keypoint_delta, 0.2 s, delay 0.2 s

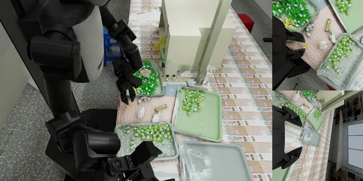R 118 679 243, 76 58 28, 34 1 -94, 92. L -36 871 681, 16 97 -18, -74 0 -68, 28. Camera 913, 0 75 66, 100 0 0

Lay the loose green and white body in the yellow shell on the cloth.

L518486537516501513488502505
